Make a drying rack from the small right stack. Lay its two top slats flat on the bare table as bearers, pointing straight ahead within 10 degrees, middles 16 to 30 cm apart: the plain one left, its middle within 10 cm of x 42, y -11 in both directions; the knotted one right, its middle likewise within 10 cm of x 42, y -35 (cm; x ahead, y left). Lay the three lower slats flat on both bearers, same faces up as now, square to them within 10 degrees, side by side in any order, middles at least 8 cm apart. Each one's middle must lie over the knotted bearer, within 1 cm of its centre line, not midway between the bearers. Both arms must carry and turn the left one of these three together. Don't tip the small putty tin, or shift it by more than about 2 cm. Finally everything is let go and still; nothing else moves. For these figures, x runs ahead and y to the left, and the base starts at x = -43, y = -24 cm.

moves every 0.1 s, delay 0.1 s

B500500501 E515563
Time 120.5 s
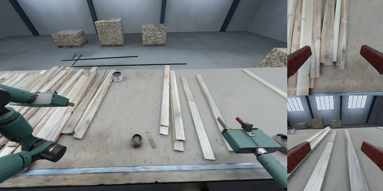C545 R605605316497516599600503503086e610623177 L396596330499587550600500502087e391606283 E500547

L497501499 E515563
L497502499 E506526
L498501499
L498501499
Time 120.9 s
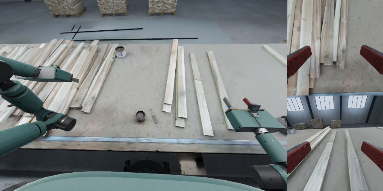C557 R606605309502516599600503497086e604622170 L399595334502587550600500496087e391605288 E503558

L498501499 B504499495
B509498490
B514497486
B517496485
B518495483
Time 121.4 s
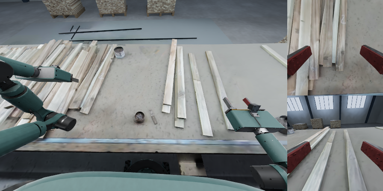C557 R603602308502516599600503497086e600620169 L395593333502587550600500496087e388603286 E503558

B518495483
B518495483
B518495483
B518495482
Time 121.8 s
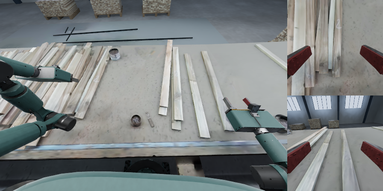C557 R608603309503516599600503496086e604620170 L400593336502587550600500495087e393603289 E503558

B518495482
B518495482
B518495482
B518495483
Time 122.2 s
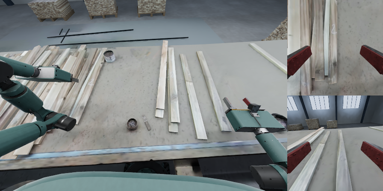C558 R608603311502516599600503497086e605621171 L400594336502587550600500496087e393604289 E503558

B518495483
B518495483
B518495483
B518495483
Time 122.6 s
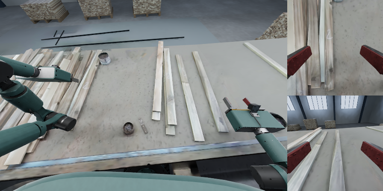C557 R608601310505516599600503495086e602619170 L401592339503587550600500494087e393602293 E503558

B518495483
B518495483
B518495482
B518495482
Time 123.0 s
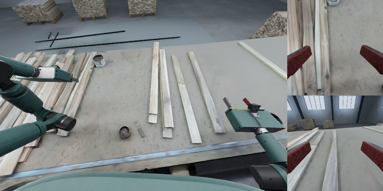C557 R611600307503516599600503496086e608618168 L404591333502587550600500495087e396601286 E503558

B518495482
B518495483
B518495483
B518495483
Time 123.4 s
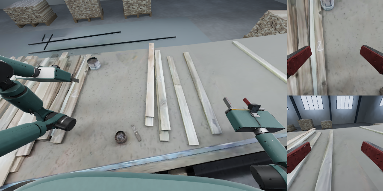C557 R606601310503516599600503497086e603618171 L399591337502587550600500495087e391601290 E503558

B518495483
B518495483
B519495482
B519495482
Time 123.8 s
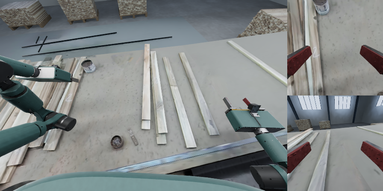C558 R607603309503516599600503497086e604620170 L399594335502587550600500496087e392604288 E503558

B519495482
B518496483
B518496483
B518496483
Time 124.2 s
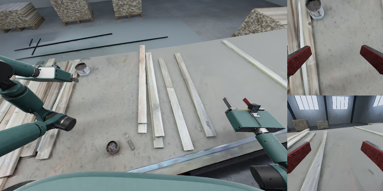C557 R604603311504516599600503496086e600621172 L397594339503587550600500495087e389604292 E503558

B518495483
B513496487
B509497492
hold
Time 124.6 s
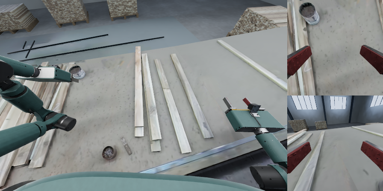C557 R604604313502516599600503498086e602621174 L397594337502587550600500497087e389604290 E503558

hold
hold
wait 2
R502501499e502499499
R506503498498500500500e508498498
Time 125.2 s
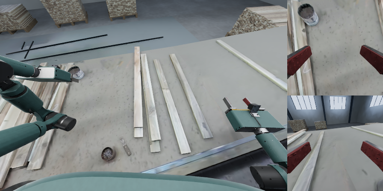C557 R604604314502516599600503498086e603621174 L397594337502587550600500497087e389604290 E503558

R512506496497500500500e516495497
R519509494496501500500e525491493
R524511492494501500500e532488492
R529509491493501499500e539484492
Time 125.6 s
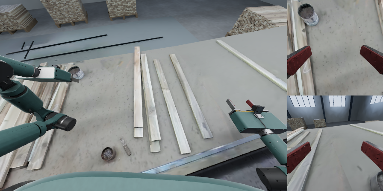C557 R610607312502521598600503497086e611618172 L397594337502587550600500497087e389604290 E503558

R534507491493502499500e545478492
R537504491492502499500e549473493
R538500491492502499500e552467496
R538494492492502499500e553460498
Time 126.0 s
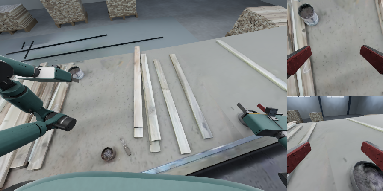C557 R625609308505532595600502494086e630608170 L397594337502587550600500497087e389604290 E503558

R537488495492502498500e554455502
R533481499493502498500e553449508
R528476502493502498500e551444512
R522472505493501498500e547440518
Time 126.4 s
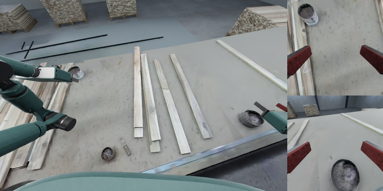C557 R638605307509541591600501490086e650592171 L397594337502587550600500497087e389604290 E503558

R514469509494500498500e541438523
R505467512495500499500e536436529
R496466515495500499500e530435534
R487468517495499499500e524437540
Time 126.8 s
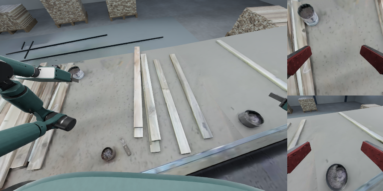C557 R645592310511548587599499489086e667566181 L397594337502587550600500497087e389604290 E503558

R479470518495498499500e517439542
R473474518495497500500e510442544
R467477516496497500500e504446545
R463482514496497500500e499451545
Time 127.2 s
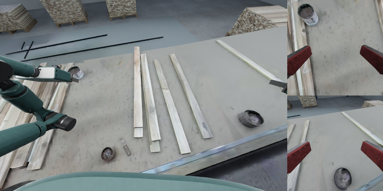C557 R639579309509555583600498490086e678539192 L401596329502587550600500496087e393605283 E503558

R460488512495496500500e495457545
R460491509495496501500e491462542
R461492506496497500500e489467538
R464496504496497500500e488473535
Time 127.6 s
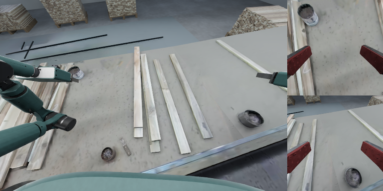C557 R623574314504560580600499495086e676522209 L401596329502587550600500496087e393605283 E503558

R469498502497497501500e489479528
R475499501498498501500e490484522
R481500500498498500500e492489517
R489500500e495494510
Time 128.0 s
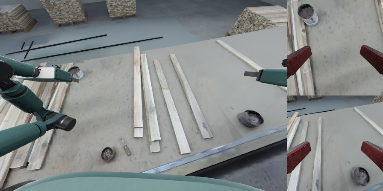C557 R611573314501564577600500498086e672514220 L401596329502587550600500496087e393605283 E503558

R497500500e498498503
hold
hold
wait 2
R493503503499499500488 L506502503500500500472
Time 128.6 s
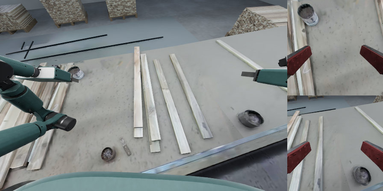C557 R609573314501564577600500499086e670512224 L401596329502587550600500496087e394606283 E503558

R486506505498499500488 L511503506500500499472
R472514510496498500494 L523507513500499499485
R460519515494497500500 L533510519
R447526520492496499500 L544515525e515502500
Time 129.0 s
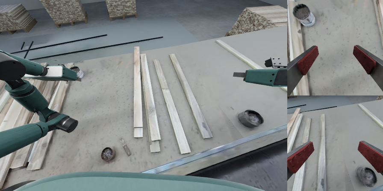C557 R600577317499568574600501501076e664508234 L407598333502587550600499498061e397606283 E503558

R438531524491496499500 L552517529499499500500e519500502
R430536526490495499500 L561520533
R426539526489495499500 L566520537500499501500
R427541525490495499500 L569521539500498500500
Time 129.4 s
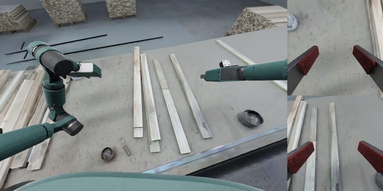C557 R578588326497576565600500505075e644503260 L427605345501587549600499499060e405607283 E503558

R430543525490495499500 L571521540
R439543522491496499500 L570520539500499500500
R445542518492497500500 L568519537
R460539513494498500500 L561516534501499500500
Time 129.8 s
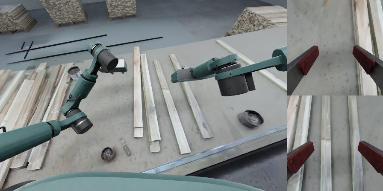C557 R547608338494585552599500512075e615512282 L460616364500588548600499502060e422598286 E503558

R471536508496499500500 L556514531
R486531504 L546511525500499500500
R495528500 L538508520e533462501
R500521500 L524504513e524473499
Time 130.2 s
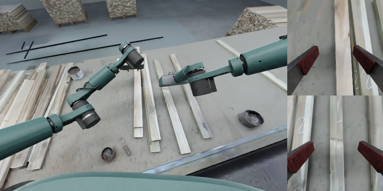C557 R537622341493587548599501513075e604523289 L481622376498587549600500504060e436585289 E503558

R501515500 L515500507
R500508500 L506500504
R500503500 L502499501
hold
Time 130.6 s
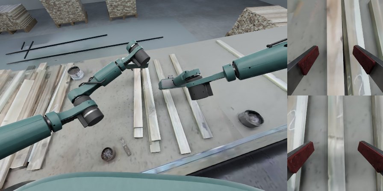C557 R537627341493588548599500513075e603527291 L486623379498587549600500504060e442578289 E503558

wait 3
R500504500 L500502500
R500507500 L499504499
R501512500 L499509499
R501517500 L499513499
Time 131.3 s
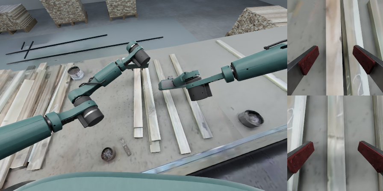C557 R537629341493588548599500513075e603528291 L487624379499587549600499503060e442579289 E503558

R500521500 L500517499
R500522500 L500519500
R500521499 L500519500
R500519499 L499519500
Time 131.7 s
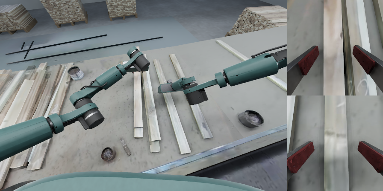C557 R537638341493588548599500513075e602534293 L487630379499587549600499504060e442582288 E503558

R500514500 L499517499
R500509500 L500515500e505504495
R500504500 L500510500e506502496
L501506499
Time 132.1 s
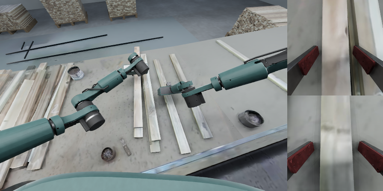C557 R537643341493588548599500513075e601538293 L486637379498587549600500504060e442584287 E503558

R500500500500499500460 L500502500500499500460
R500500500500499500460 L500500500500499500460
R500500500500500500460 L501500500500500500460
R500500500500500500460 L500501500500500500460
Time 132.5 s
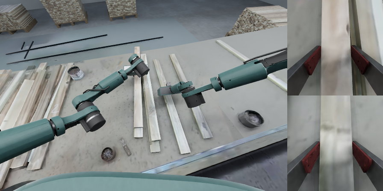C557 R537643341493588548599500514049e601538293 L486638379498587549600500504049e443584286 E503558

R500500500500500500460 L500500500500500500460
R500500500500500500460
R500496500 L500497500
R501491500 L500494500
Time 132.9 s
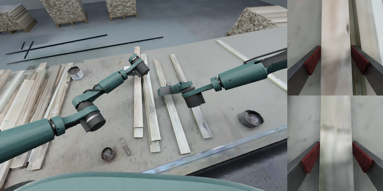C557 R537643341493588548599500514049e601537293 L486638379498587549600500504049e443584286 E503558

R504484502 L497490498
R507479504 L493486498
R520480510 L480489495500499500490
R531484515 L469493491500498500490
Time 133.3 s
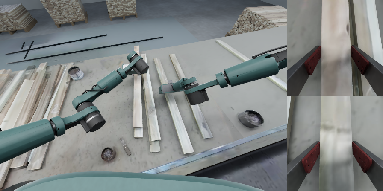C557 R538638341493588547599500514049e603534293 L485635378499588548600499505049e442585286 E503558

R545491521 L455499487500497500490
R554496524 L446501484500496500490
R561499527500502500490 L436502482500496501490
R565500529 L432502480500496501490
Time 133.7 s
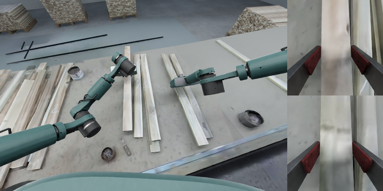C557 R555634349493588547599500515049e616530290 L468632373497587548600499509049e432599283 E503558

R563502529 L430503480500495500490e467531483
R561505528500502500490 L430503479500495500490e467527482
R553509524 L435505480500496500490
R546511521500502501490 L440509482499496500490
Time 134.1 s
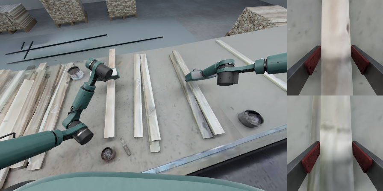C557 R584636363494588547599499513049e631531285 L436633363493587548599499516049e416614275 E503558

R533513514 L450512485499497500490
R521514509 L458513488500498501490
R509513504 L474514492
R502511501 L485514495500499500490
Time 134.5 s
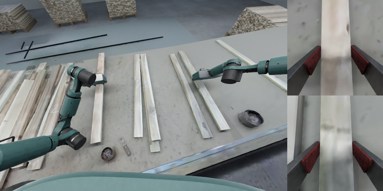C557 R597641368494588547599500512049e636536284 L416638357491588547598499520049e406620269 E503558

R500507500 L493512498
R500504500 L498510500
L500506500
L500503500
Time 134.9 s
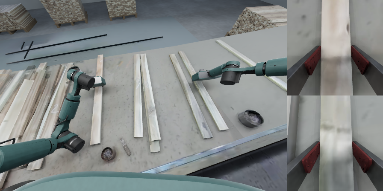C557 R597643368494588547599500512049e636537284 L414642357491588547598499520049e403622266 E503558

hold
hold
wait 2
R500500501500501500522 L500500500500500500522
R500500500500501500522 L500500500500500500522
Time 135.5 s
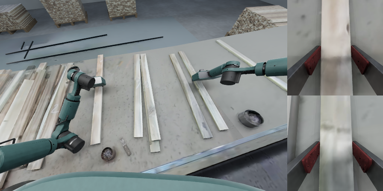C557 R597643368494588548599500512049e635537285 L414642357491588548598499520049e403622266 E503558

R500495500500500500517 L500495500500500500517
R500490500 L500490499
R500480500 L500480500
R500473500 L500472500
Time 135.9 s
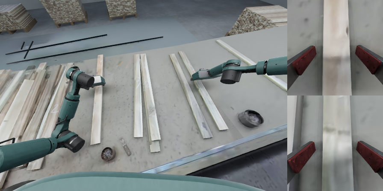C557 R596640369494588548599500512070e636536284 L414639357491587548598499520070e404621267 E503558

R492470497 L507468501
R485470492 L513468500
R470477482 L528474500502501500500
R458485475 L540480500503502501500
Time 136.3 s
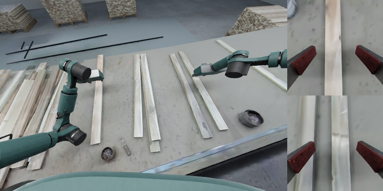C557 R594629367494588548599500511070e636529282 L416628357491587548598499520070e406617273 E503558

R451493471499500499500 L554490499503502501500
R448498470 L563497499503502500500
R453499474 L572500499503503500500
R461500477 L577499499503503501500
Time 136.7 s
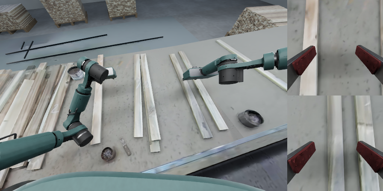C557 R571625354494588547600501510070e627523284 L441623357491585552598499518070e420613275 E503558

R477500487 L580499498504504501500
R490500494 L582498498504504500500
R497500498 L578499498504503500500
L574498498504503500500
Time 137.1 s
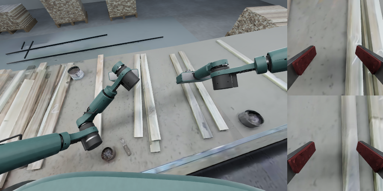C557 R563625349494588547599501510070e622523286 L474623356493582557599500513070e437607274 E503558

L563498498503503500500
L555498499502502500500
L541498500502501500500
L531497499502502500500
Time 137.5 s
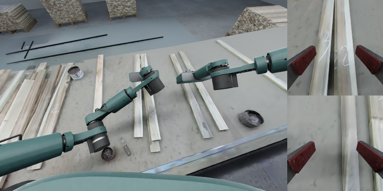C557 R563625349495588547599501510070e622523285 L500623356495580560599499510070e450598273 E503558

L516499499
L505499500
hold
hold
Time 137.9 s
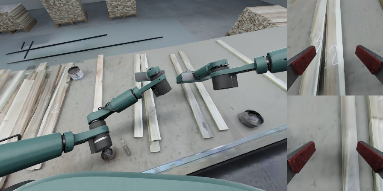C557 R563625349495588547599501510070e622523286 L505623356495579561600499509070e454595273 E503558

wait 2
L500504500
L500506500
L500512500
L500517500
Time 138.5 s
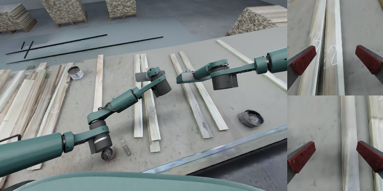C557 R563625349495588547599501510070e622523286 L506624356495579562600499509070e453595272 E503558

L499521500
L500523500
L500522500
L500519499
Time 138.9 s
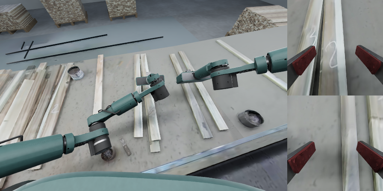C557 R563625349495588547599501510070e622523286 L506632356495579562600499509070e452598271 E503558

L499514499
L499509500
L500504500500500500460
L500501500500500500460
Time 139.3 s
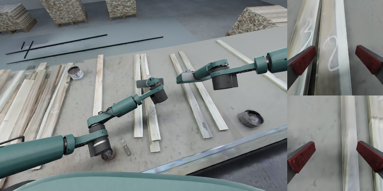C557 R563625349495588547599501510070e622523286 L506637356495579562600499509063e451600270 E503558

L500500500500500500460
L500500500500500500460
L500500500500500500460
L500500500500500500460
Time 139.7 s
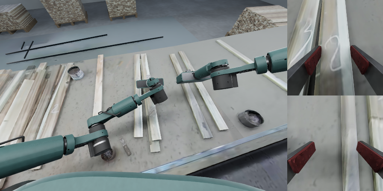C557 R563625349495588547599501510070e622523286 L506638356495579562600499509049e451600270 E503558

L500497500
L500494500
L496489501
L492486502
L477489507500498500490
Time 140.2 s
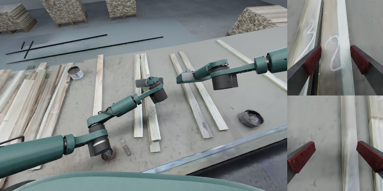C557 R563625349495588547599501510070e622523286 L504635356495579561600499509049e450601271 E503558

L463493510
R492500499499500500486 L450497513500497500490
R484501498499500500486 L443499515500496500490
R466502497500500500494 L439501515500496500490
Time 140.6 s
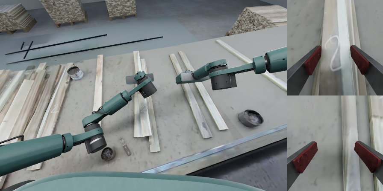C557 R561625348495588546599500510061e619523286 L488632360494579561599499512049e442605272 E503558

R453502496 L438502515500497500490
R439503494 L446505514500497501490
R432503494 L454508512
R428504492 L470511507500498500490
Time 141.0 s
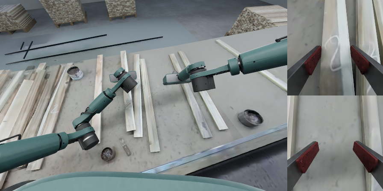C557 R544626347495588547600500510058e606525290 L465634366490579560599500517049e430611274 E503558

R428504492 L483512504
R435503493 L492513502
R443503493 L498513501
R460502495 L500512500
